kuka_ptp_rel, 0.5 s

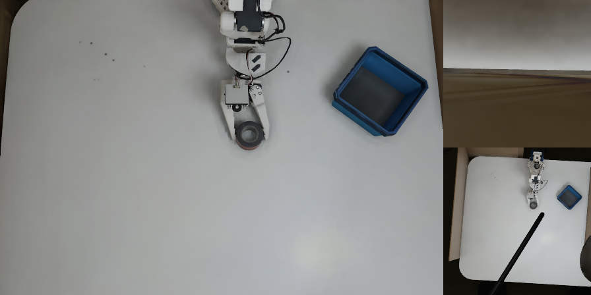R joints 4 45 67 -94 92, 231 -9 13, 94 -7 -33, 7 100 -2, 43. Camera 363 -49 590, -19 0 -98, 4 100 -1

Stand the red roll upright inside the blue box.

PTP_REL {A1 -5.70, A2 -56.34, A3 8.42, A4 58.17, A5 0.82}
GRIP(27.6)
